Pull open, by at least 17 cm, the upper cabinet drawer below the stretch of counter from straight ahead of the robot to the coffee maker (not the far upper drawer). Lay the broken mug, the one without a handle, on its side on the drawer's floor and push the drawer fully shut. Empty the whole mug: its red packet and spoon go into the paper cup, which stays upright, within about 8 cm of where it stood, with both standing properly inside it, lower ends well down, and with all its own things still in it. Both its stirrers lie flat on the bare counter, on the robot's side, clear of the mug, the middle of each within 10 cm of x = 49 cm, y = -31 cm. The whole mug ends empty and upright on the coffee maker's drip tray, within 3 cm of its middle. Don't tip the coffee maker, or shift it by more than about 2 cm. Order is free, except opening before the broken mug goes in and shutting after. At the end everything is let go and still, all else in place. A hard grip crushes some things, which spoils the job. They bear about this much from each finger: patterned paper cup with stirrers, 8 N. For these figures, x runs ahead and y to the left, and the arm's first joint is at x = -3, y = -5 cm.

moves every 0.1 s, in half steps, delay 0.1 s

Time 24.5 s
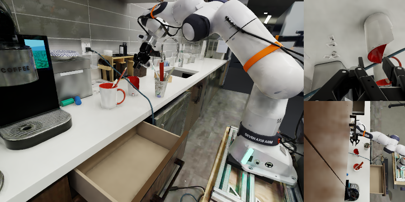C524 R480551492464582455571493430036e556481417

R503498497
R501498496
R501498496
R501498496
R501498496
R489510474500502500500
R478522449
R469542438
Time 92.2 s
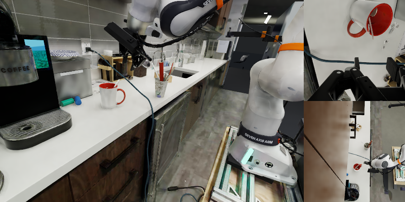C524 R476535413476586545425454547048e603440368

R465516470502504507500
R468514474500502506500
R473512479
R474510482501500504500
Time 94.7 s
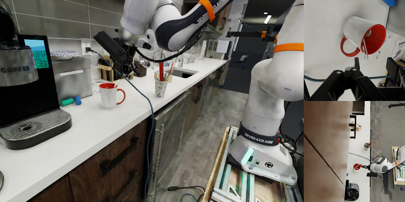C524 R468544411467582547426447542048e594441370

R501542517
R496532511
R496528511
R497518510
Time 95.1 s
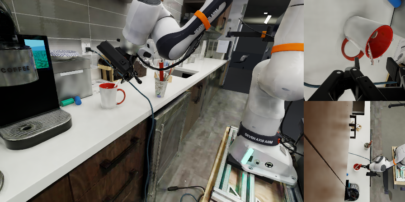C524 R467550413466582546425447540048e591442371

R496516511
R495514511
R492514512
R491516514
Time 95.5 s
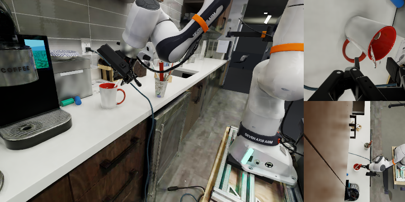C524 R467552414466582546425447540048e589442373

R491518514
R492514512
R493510508
R496504507
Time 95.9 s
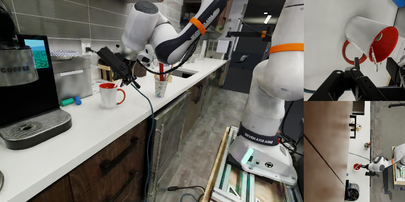C524 R466554415467582546425447540048e587443373

R496502505
R498500506
R499500504
hold
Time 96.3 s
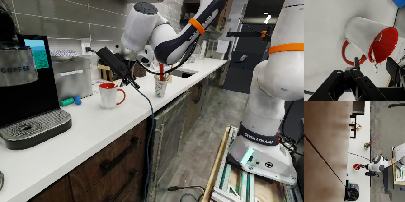C524 R466554416466582546426447540048e587443374

hold
hold
hold
hold
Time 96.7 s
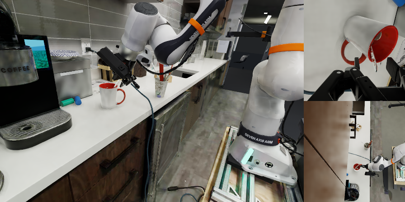C524 R466555416466582546426447541048e586443374

hold
hold
hold
hold
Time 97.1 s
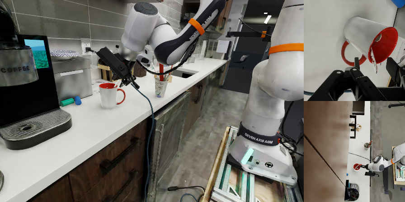C524 R465555416466582546426447540048e586443374

R501500502500500500460
R501500502500500500460
R502500501500500500460
R502500501500500500465
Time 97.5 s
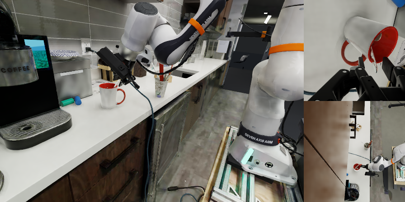C524 R466555416466582546426447541026e586443374

R500500500500500500474
R500500500500500500484
R500500500500500500493
hold
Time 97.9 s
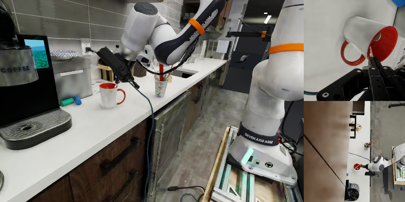C524 R465554416466582546426447541002e586443374

hold
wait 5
R510480495
R517460491
R535420481
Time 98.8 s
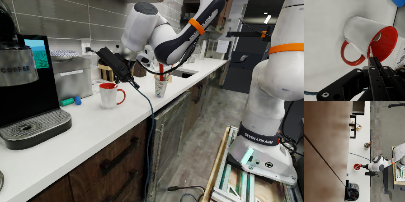C524 R465553416466582546426446541002e589442373

R552384472
R571358465
R587348462
R578362491503494490498
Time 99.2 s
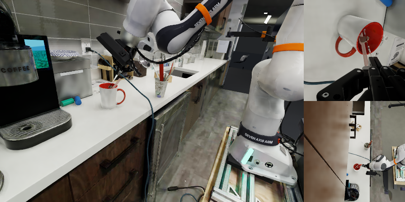C524 R468537413464582546427445541002e598441370

R564382522500490485498
R542416555497486482498
R521440574496484480498
R505454579496482480498
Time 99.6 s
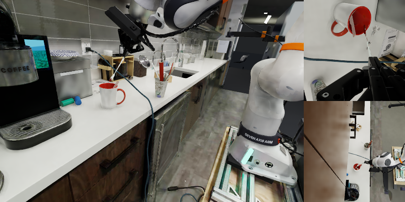C524 R475520421466583545422449536002e609440367

R499472552495486482498
R502476549495484482498
R507476552494480477498
R512470562493478477498
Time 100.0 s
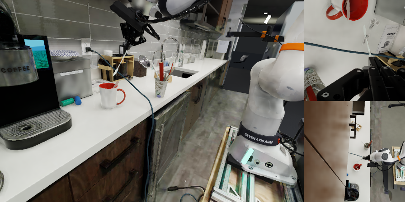C524 R475516430468585542417454532002e608440369

R524468570493476475498
R532468573493476475498
R539470571491474474498
R528480544492480479498
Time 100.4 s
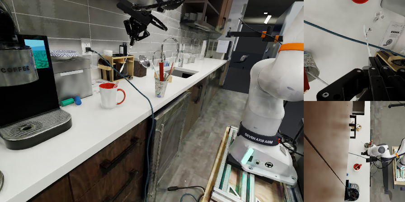C524 R481511444474589538410464523002e607440372

R531480543492478479498
R535480544492476479498
R542476555491474476498
R531480541491480481498
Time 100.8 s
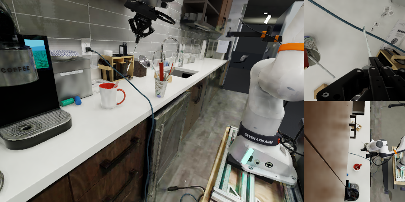C524 R486508453479591535405473515002e606440374

R539478537491480481498
R548478536491478481498
R560474542490474478498
R547478529490480484498
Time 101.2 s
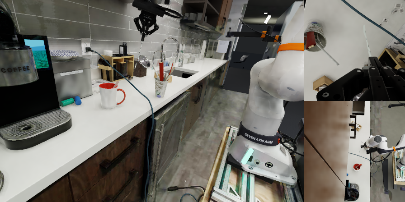C524 R493505461484593532402481507002e606440375

R553482531490480484498
R559488533491478483498
R567490535489476480498
R554490527490480484498
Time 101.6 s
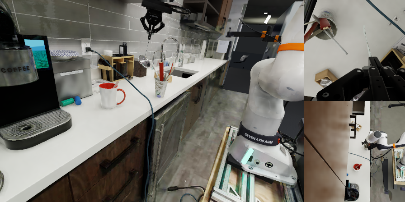C524 R502504467489595530401489499002e606440376

R547494523490482486498
R540498519491484487498
R537500516491484487498
R531500514491486489498
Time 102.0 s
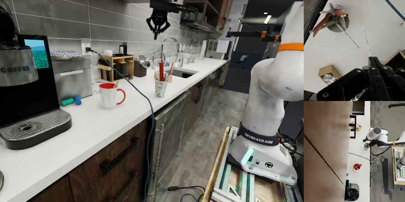C524 R508504472493596528400495493002e607440377

R527500513492486491498
R522498509492488491498
R519498506492490493498
R518498503492490493498
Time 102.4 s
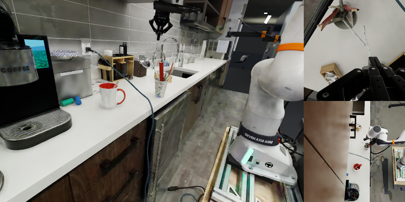C524 R511504474495596528401497490002e606441377

R518498503492490493498
R520498504492490493498
R515496500491492495498
R509496497493494496498
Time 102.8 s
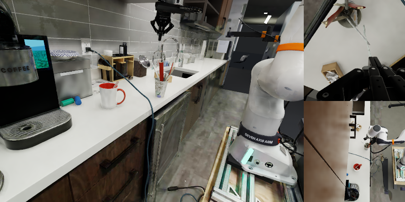C524 R513505476496596527401500488002e606441377

R506496494492494498498
R504496493492494498498
R504496493492494498498
R504496493492496498498
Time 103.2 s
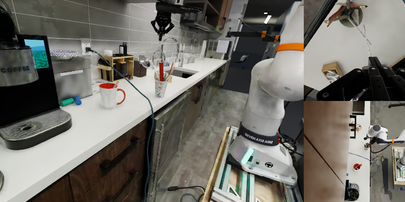C524 R514504476496597526401500487002e606441377

R502496494494496498498
R501496496
hold
hold
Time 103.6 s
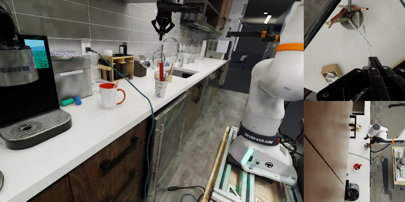C524 R514504475497597524401500485002e605441378

hold
hold
hold
hold
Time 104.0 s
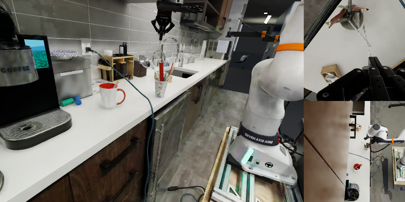C524 R514504475497597524401500485002e605441378

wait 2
R496516499499506498498
R490530497498510493498
R490528499500510494498
R491532501499510496498
